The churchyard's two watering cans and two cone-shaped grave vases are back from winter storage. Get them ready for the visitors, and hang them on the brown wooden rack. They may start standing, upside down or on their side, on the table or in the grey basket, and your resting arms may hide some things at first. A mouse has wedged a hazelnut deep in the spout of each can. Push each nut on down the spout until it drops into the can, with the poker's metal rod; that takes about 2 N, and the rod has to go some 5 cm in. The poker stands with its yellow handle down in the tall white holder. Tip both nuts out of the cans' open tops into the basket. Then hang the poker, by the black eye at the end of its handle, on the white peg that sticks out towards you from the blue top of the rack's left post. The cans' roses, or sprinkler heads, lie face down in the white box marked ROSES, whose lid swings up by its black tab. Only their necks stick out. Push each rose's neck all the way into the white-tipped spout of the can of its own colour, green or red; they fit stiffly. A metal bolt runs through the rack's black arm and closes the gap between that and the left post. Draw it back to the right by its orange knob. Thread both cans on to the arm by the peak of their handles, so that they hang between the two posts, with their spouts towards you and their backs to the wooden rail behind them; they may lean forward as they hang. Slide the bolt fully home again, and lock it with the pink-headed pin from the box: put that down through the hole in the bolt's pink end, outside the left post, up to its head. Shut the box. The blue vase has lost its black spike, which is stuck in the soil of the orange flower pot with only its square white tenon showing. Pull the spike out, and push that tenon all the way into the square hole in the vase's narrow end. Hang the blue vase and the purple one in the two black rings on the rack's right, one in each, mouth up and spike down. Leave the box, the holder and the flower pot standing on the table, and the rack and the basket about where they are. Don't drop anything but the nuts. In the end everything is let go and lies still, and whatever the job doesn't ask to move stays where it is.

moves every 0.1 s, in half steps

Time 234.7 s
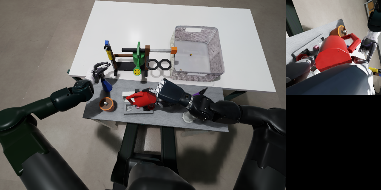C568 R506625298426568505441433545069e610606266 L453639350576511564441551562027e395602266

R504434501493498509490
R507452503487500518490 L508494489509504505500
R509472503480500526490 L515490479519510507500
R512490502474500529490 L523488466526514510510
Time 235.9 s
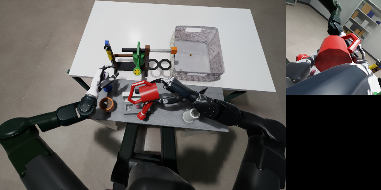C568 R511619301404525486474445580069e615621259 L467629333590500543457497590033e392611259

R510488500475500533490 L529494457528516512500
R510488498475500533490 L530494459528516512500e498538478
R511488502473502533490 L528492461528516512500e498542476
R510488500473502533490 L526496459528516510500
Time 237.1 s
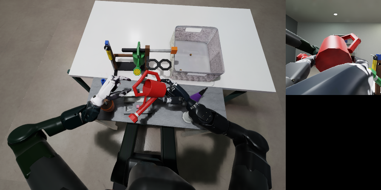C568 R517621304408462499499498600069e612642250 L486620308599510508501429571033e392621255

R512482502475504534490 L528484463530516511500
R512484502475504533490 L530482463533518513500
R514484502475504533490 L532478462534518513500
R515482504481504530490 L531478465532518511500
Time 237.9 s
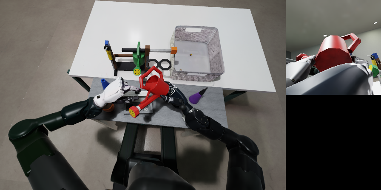C568 R519621304421441516500526596069e608651246 L495614296597524496524411539033e394619260

R511480502496504515490e489518492 L518492485513508504500
R509482503500502512490e490516491 L519496491509506503500
R506488501501500508490 L519500495e511492516
R504494501 L517502495e511492516
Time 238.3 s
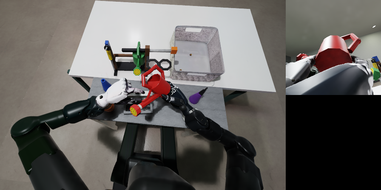C568 R520619304424437517499527596069e607653245 L498614294596526494526410534033e396618262

R505492503 L517500495
R505490503 L517498495504502499500
R505490503 L517500495
R505492503 L512502498
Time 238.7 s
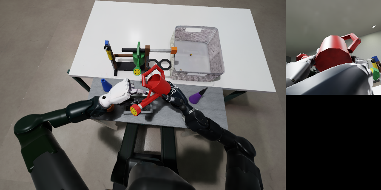C568 R520619304424437517499528596069e607653244 L501614293596526493526409532034e398618264

R505492503 L506502499
R504490501 Le501492506
R504490501 Le501492506
R504492501
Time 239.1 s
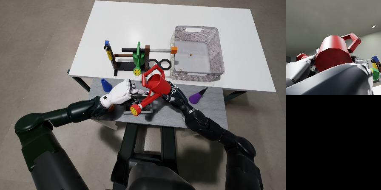C568 R520619305424437517499528596069e607653244 L502614293596525493526409533034e398618265

R502492502
R502492502
R504492501
R504492501
R502492502
R502490502
R504492501
R504492501
R502492502
R502490502
R504490501
R504492501
R502492502
R504492501
R504490501
R502492502
R502492502
R504492501
R504492501
R504490501
R504490501
R502492502 L510502496502500502500
R502490502 L517504495504498501500
R502490502 L521504492
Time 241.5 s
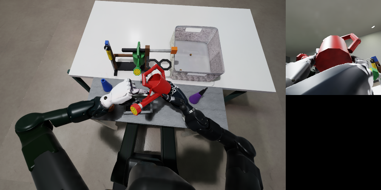C568 R520620305424437518500528596069e607653244 L502614294596526496526409531034e398618265

R502492500 L520506487502502502500
R500490498 L524508484
R497490496 L526510484500506502500
R495490495 L529510481498508502500
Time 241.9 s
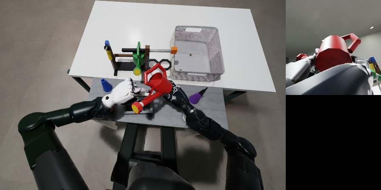C568 R522619306425437519501528596069e607653244 L504614295597526500525408530034e399619266

R493490493 L529512477498510502500e517504517
R490490491 L524512476498510502462
R489490492 L522512474499510504462
R493484493 L518516475497510505488
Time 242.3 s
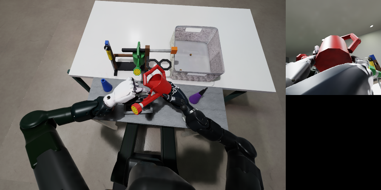C568 R521621305424438520501530596069e608653244 L505613295597525501523407529009e401619268

R495480497 L516518477497510505500
R495480497 L516520475497510505500
R495480497 L516520475497510505500
R495480497 L516518475495510505496
R495480495 L516518475497510505496
R495480495 L516520475497510505496
R495480497 L516520475495510505496
R495480497 L516518475495510505496
R495480497 L516518475497510505496
R495480495 L516520475495510505496
R495480495 L516518475495510505496
R495480497 L516518475497510505538
R495480497 L516520475495510505538
R495480495 L516518475495510505524
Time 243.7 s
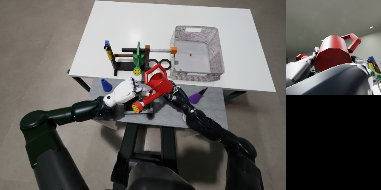C568 R522620306425437520502529596069e608653244 L505613296597525501524407529027e401619267

R490484491 L516518475497510505509
R491486493 L512510484498506502500
R500486500 L503502495
R502488500
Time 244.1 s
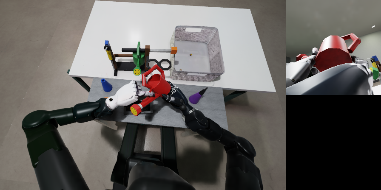C568 R520620305424437518499529596069e607653244 L507615292596527496527408529034e402619268

R502490502
R502490502 L494500499
R502490502 L488498498
R504490501 L484496499
R502490502 L482496501
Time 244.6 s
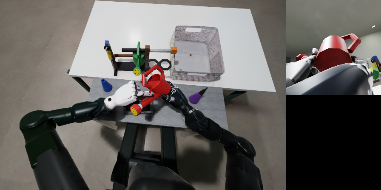C568 R520620305424437518499528596069e607653244 L506615292596528495528408529034e400618267

R502490502 L482494503
R504490501 L482494503
R504490501 L486496502
R504490501 L492498501
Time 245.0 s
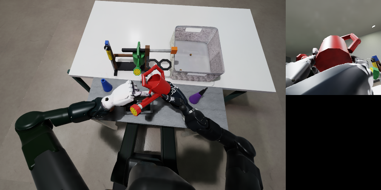C568 R520620305424437518499528596069e607653244 L504614291596528495528408528034e399617266

R504488501 L496500503e498492502
R504488501 L496500503e498492502
R504488501
R505488503
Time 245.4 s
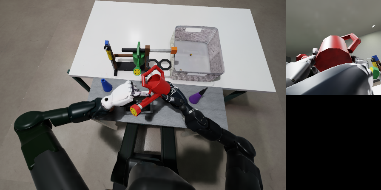C568 R520620305424437518499529596069e607653244 L503614291596527495527408529034e399616266

R505488503
R504488501
R504490501
R504490501
R504490501
R504490501
R504490501
R504490501
R504492501
R504492501
R502492500
R502492500
R502494502
R504494501
R504494499
R504494499
R502492500
R502494500
R502494500
R504494499
R504494499 L508500499498500498500
R502494500 L516502499
R502494500 L520502499497500496500
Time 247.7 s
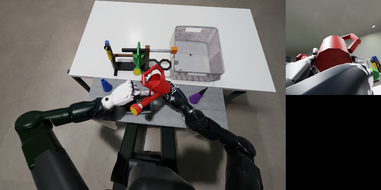C568 R520619305424437518499528596069e607653245 L504614292596526495526408530034e399616267

R502494500 L518504497
R500496498 L517504495
L519504495
L521506492
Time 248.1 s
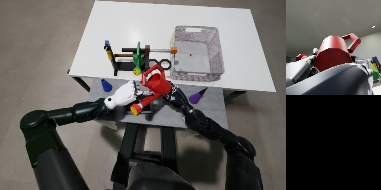C568 R520619305424437518499528596069e607653245 L506615292597525496525408531034e401618268

L517504491
L511500492500502500461
L507500493500502500461
R502494502 L505500495500502500484
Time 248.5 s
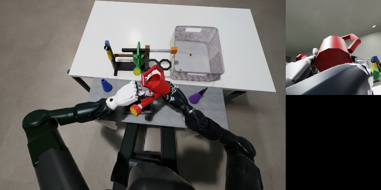C568 R520619305424437517499528596069e607653245 L507615292597525495526408531021e402619268

R502494502 L505500493500502500484
R502496502 L505500493500502500484
R502496502 L505500493
R502494502 L505500495
R502494502 L505500495
R502496500 L505500495
R502496502 L505500495
R502496502 L505500495
R502496500 L505500495
R502496500 L503502495
L501502496
L501502496
R500496500500500500531 L501502496
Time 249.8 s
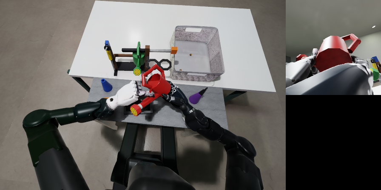C568 R520619305424437518499528596069e607653245 L508615292597525496526408531021e402619269

R500496500500500500531 L503502495
R500498500500500500523 L503500495
R500508502498502498506 L498492500
R500510502 L496492503
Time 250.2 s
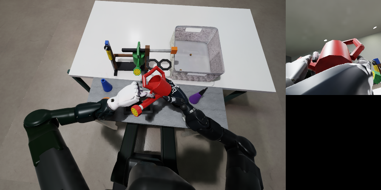C568 R520617304425436517499526596089e607652245 L509617291596527494527409532020e403620269

R500510502 L496492503
R500510502 L496492503
R516516499 L496492501
R532518495 L496492501
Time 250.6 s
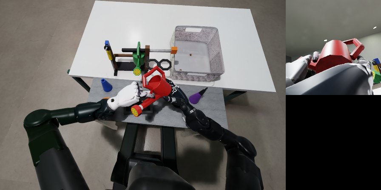C568 R521618304425436516499526597089e608652244 L509617291596527494527409532020e403620269

R549522492 L496494503
R559526490 L498494502
R542524495 L469494509505494505490
R520518501 L438496514506490513490
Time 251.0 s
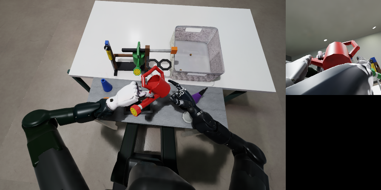C568 R529620302424437517499526596089e614651238 L506617292596529496529410531020e401618268

R506508501e496510490 L443496513506490513490
R502504502e495512493 L442500518506488513490
R498510500 L437504521505488515490
R491518497495496497500 L423506527505484519490
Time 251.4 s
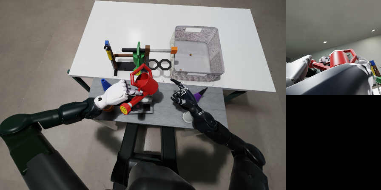C568 R531619303426435518501525597089e614652237 L497618295593538502535412531020e394610262

R491518497495496497500 L445502521504488513490
R492518499495498495500 L447504523504486513490
R492516499497498494500 L441510526505484515490
R492516499497498494500 L429514534505482517490
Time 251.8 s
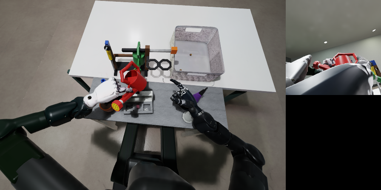C568 R531619302427434517500525597090e613652237 L486620299587547512542415532020e388603256

R494516499495498495500 L447510525502488512490
R494516501495498495500 L454514528502486512490
R494516501497498494500 L453522534500482514490
R494516499497498494500 L444530544501478518490
